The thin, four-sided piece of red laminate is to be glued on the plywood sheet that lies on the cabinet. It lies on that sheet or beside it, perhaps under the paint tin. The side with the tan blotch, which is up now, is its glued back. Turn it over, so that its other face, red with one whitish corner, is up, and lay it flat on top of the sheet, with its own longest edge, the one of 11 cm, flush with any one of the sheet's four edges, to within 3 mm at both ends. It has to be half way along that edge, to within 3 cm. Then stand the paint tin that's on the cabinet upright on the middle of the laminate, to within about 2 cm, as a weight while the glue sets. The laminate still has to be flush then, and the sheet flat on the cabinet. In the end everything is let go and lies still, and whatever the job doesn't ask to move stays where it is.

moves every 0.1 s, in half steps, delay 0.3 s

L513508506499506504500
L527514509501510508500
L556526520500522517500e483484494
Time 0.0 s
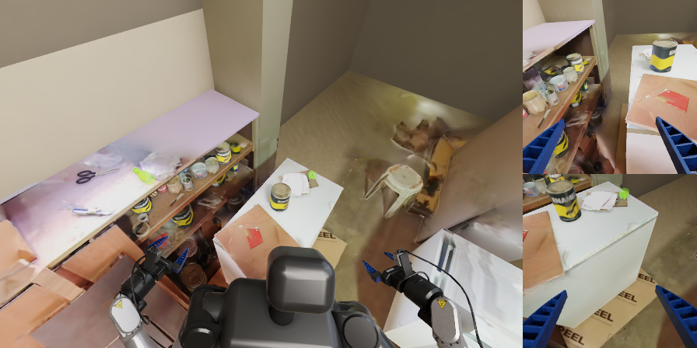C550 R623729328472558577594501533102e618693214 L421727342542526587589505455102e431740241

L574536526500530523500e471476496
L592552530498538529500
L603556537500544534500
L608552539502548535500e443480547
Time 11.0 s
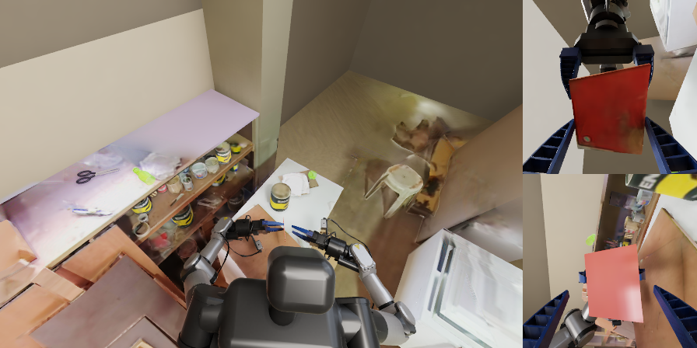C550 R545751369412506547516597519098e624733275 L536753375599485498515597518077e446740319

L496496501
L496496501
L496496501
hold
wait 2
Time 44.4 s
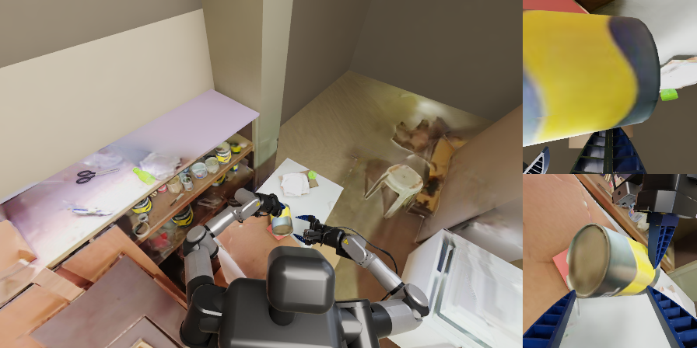C550 R553764381426545550511435575080e632720284 L541761406567568529468492594000e450716338

R506526523523498504494 L496510495
R498524530523500504500 L496510495
R493520534525500506500 L494510496
R490512536524500506500 L494510496
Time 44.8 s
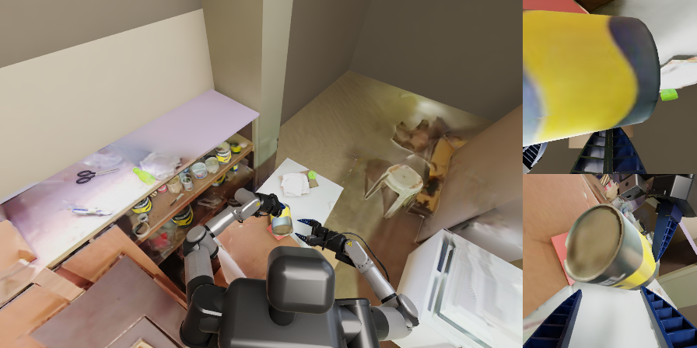C550 R555771383423534554510422562065e624732280 L541761406567568529468492594000e450716338

R491506539521502505500 L496510495
R495498534516502503500 L496510495
R498496524510502503500 L494510496
R502492516507502502500 L494510496
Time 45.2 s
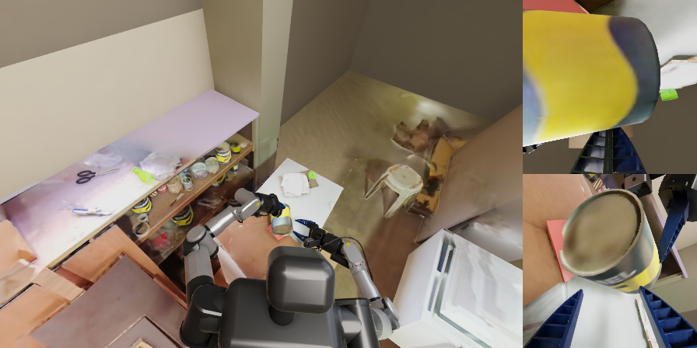C550 R553775388422523558511413548065e614741281 L541761406567568529468492594000e450716338

R502492510 L496510495
R503490509 L496510495
R505492507 L494510496
R505492507 L494510496
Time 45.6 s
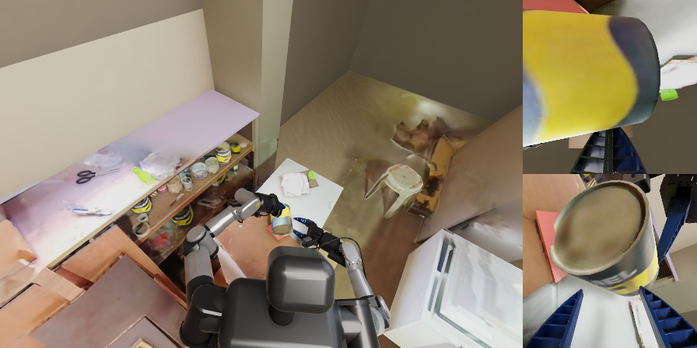C550 R552776390421519559512412545065e610743283 L541761406567568529468492594000e450716338

R503492508 L496510495
R503492508 L496510495
R503492508 L494510496
R503492508 L494510496
R503492508 L496510495
R502492506 L496510495
R501494504 L494510496
L494510496
L496510495
L496510495
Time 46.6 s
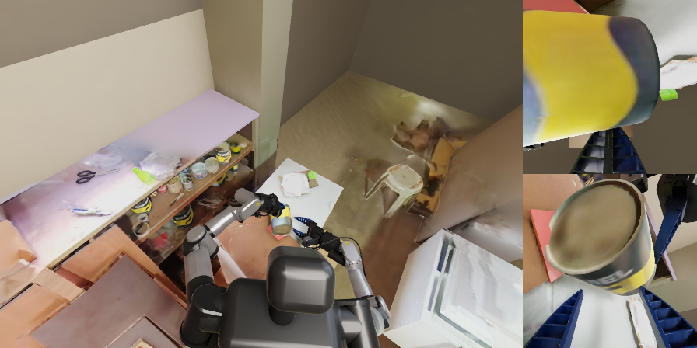C550 R552775391422519559512411545065e610743283 L541761406567568529468492594000e450716338

R501498502 L494510496
R496500501 L494510496
R491500499 L496510495
R489498498 L496510495
R486500497 L494510496
R485504495 L494510496
R487504494 L496510495
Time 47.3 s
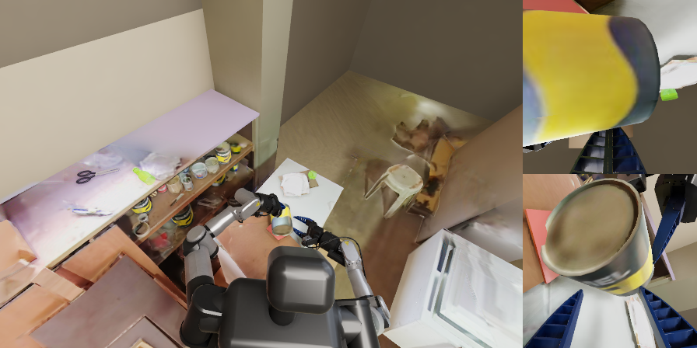C550 R551774392422519560512411544065e610743283 L541761406567568529468492594000e450716338

R490504495 L494510496
R494504496 L494510496
R497502497 L496510495
R499504496 L494510496
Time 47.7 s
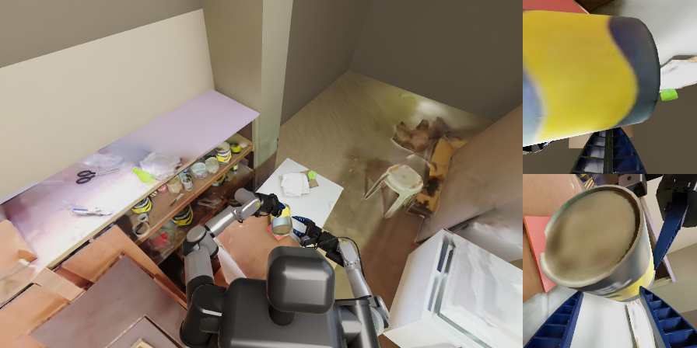C550 R549774391422519560512411544065e609744283 L541761406567568529468492594000e450716338

R499504496 L494510496
R499504496 L496510495
L494510496
L494510496
L496510495
L496510495
L494510496
L494510496
L496508495
L497506497
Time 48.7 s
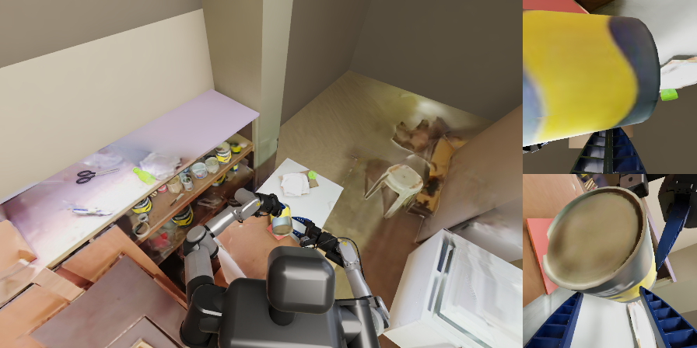C550 R549774391422519560512411544065e609744283 L541761406567568529468492594000e450715338

L497498497
L499492498496500501500
L492482496490494495500
L487472494483488487500
L475470490473480480514
L467476485463472475506
L462484482461470474508
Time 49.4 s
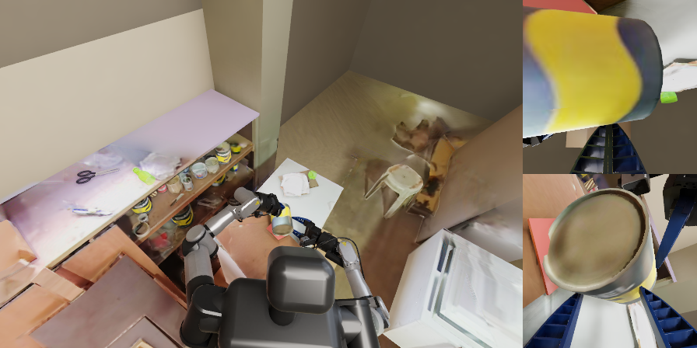C550 R549775391422519560512411544065e609744283 L540758406569568527463500593000e448715337

L461492480463472473500
L463502481462470471518
L463508481460470472515
L467514480461470474522
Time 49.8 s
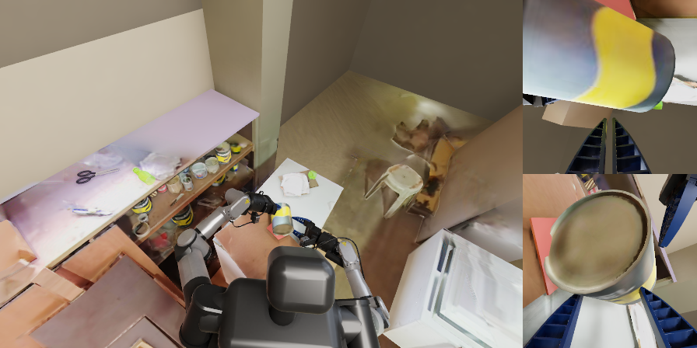C550 R549775391422519560512411544065e609744283 L533755402576561524448533579010e440718333

L469518484463470473515e473542456
L472522481462470471521e478546453
L474524482459470470515
L479524482460470472518
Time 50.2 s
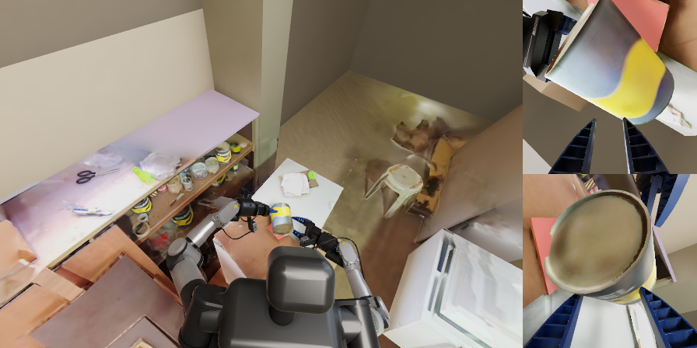C550 R549775391422519560512411544065e609744283 L526757398581552525443564552036e433724326

L479526484460470472511
L483526483463470473508
L488526485461470474500
L494524483462470471500
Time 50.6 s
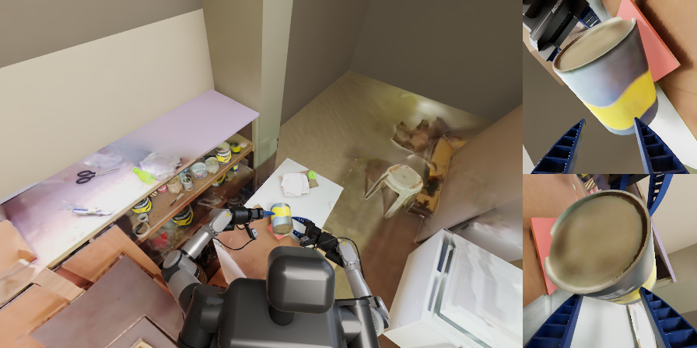C550 R549775391422519560512411544065e609744283 L521763395585543530451586516059e429732317

L495522487462470471500e501534455
L499520485463472473500
L501514491465472474500
L503510490474482482500
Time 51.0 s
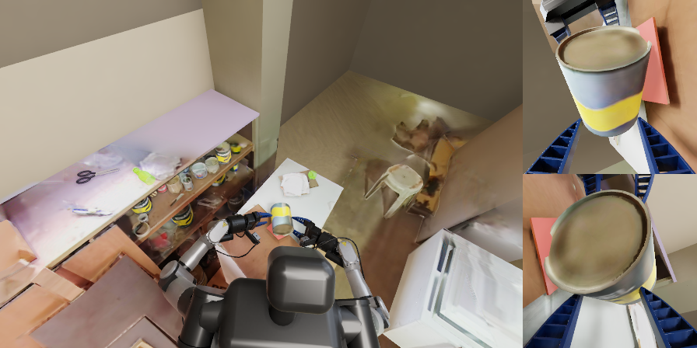C550 R549775391422519560512411544065e609744283 L520768392585537537467593484062e427737309

L505508490483490489500
L505502496493494494500
L503500497
hold
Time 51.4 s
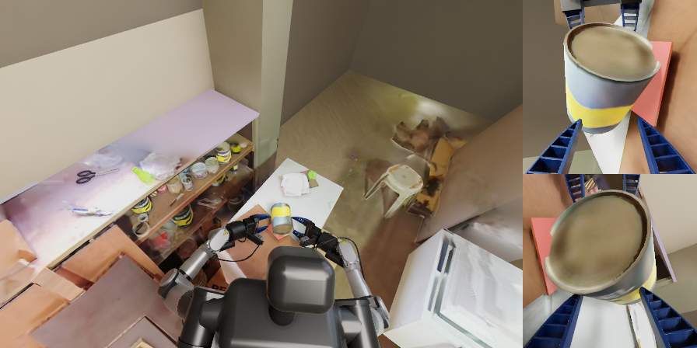C550 R549775391422519560512411544065e609744283 L519771391584532544488590458062e427741303

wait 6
L504498501
L509496501
L517496500
L522492501
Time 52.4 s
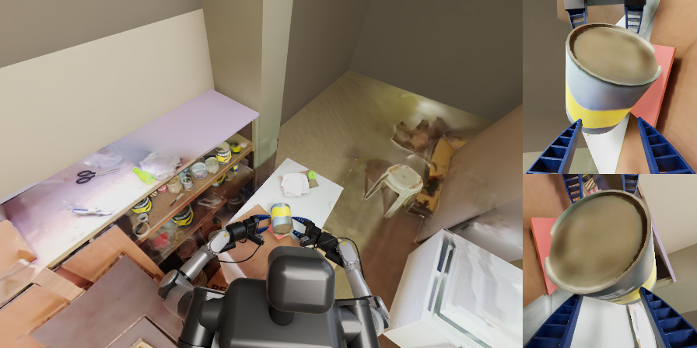C550 R549775391422519560512411544065e609744283 L520771390584532545489590458062e427741303

L522494501
L518496502
L513500500
L509500501
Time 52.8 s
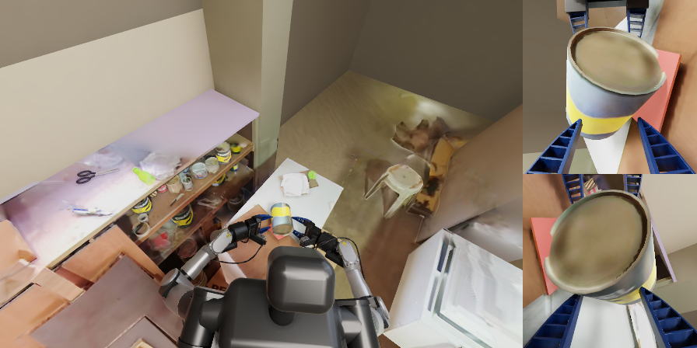C550 R549775391422519560512411544065e609744283 L523770390584532545489590457062e428741304

L505500502
hold
hold
hold
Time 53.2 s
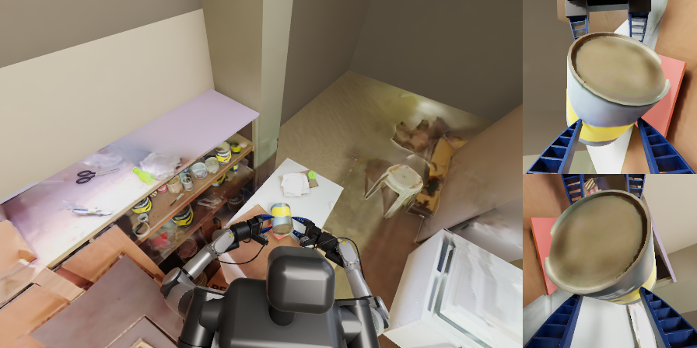C550 R549775391422519560512411544065e609744283 L525770390584532545489590458062e429741304

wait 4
R496498501 L502500499
hold
hold
hold
R487496500 L515502499
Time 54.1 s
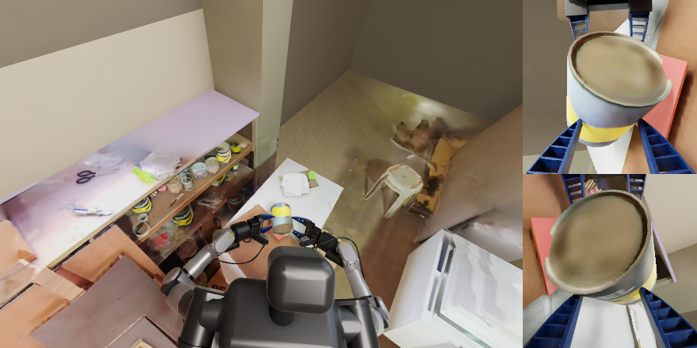C550 R549775391422519560512411544065e609744282 L525770390584532545489590458062e429741305

R485496499 L517502500
R485496499 L513500500
R483494495 L513498495
R483494495 L514498493
R481494494 L514498493
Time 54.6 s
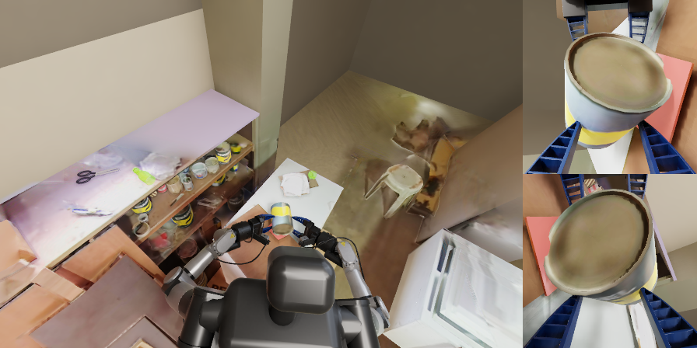C550 R549775392423520561512411544065e609744282 L526771391583532545488590458063e430742305

R481494494 L514498493
R483492494 L514498491
R483492494 L514498491
R476492494 L520498491
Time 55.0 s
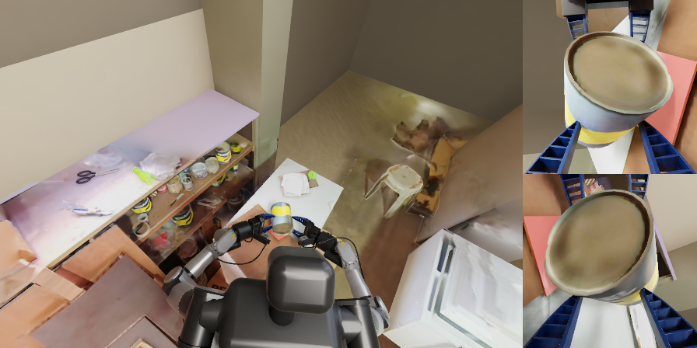C550 R549775392423520561512411544065e609744282 L526771392583532546488590458063e430742306

R476492492 L520498491
R474490493499494503500 L519498489
R473490491499494504500 L519498489
R473488491501494504500 L521498488
R473488491501494504500 L520498486
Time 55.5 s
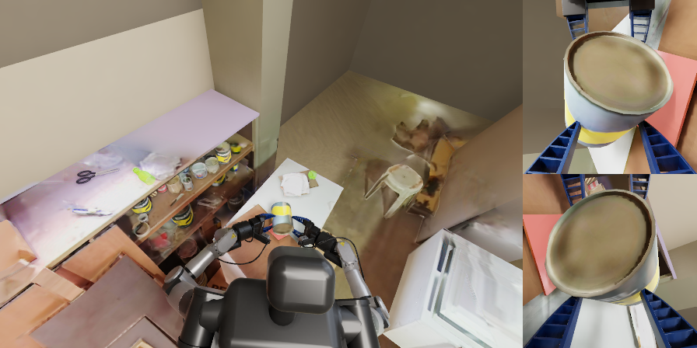C550 R549775392424521562512411545065e609744282 L526771392582532546488590458063e430742306

R473488491501494504500 L520498486
R473488491501494504500 L520498486
R472488489501494504500 L520498486
R471488489499494504500 L520498484
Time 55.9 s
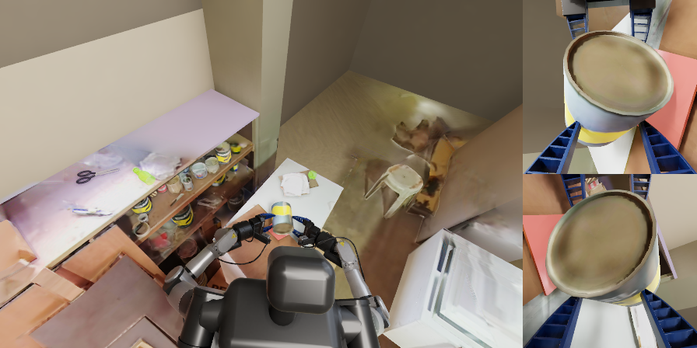C550 R549775392424521562511411544065e609744282 L527771392582532547488590458064e431742306

R471488489499494504500 L520498484
R471488489501492504500 L520498484
R472488489501492504500 L520498484497504497500
R472488489501492504500 L522498484497504497500
R472488489499492504500 L522498484497506499500
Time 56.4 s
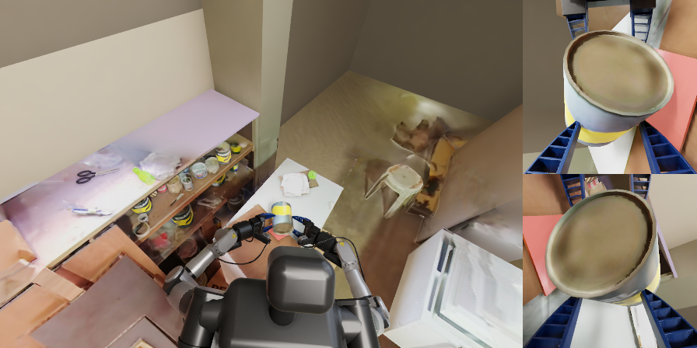C550 R549775392425521562512411545065e609744282 L527771393582532547488590458064e431742306

R472488489499492504500 L522498484499506498500
R471488489501492504500 L520498484499506498500
R471488489501492504500 L520498484
R471488489501492504500 L519498482
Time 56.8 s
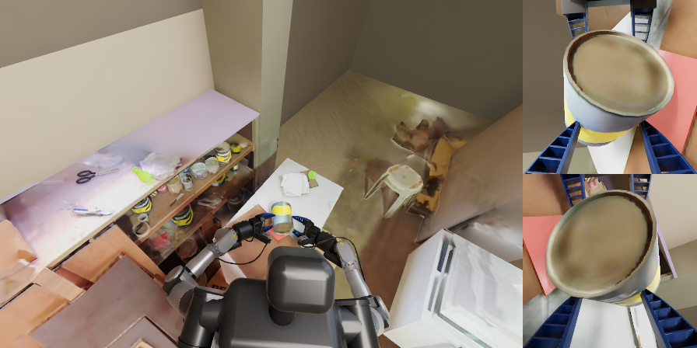C550 R549775392424521562512411545066e609744282 L527771393582532547488590458064e431742306

R471484489501494504500 L519494482
R472478489501494504500 L520488484
R472470489502492506500 L522480484497504497495
R473464491502492506500 L522472484499506496495
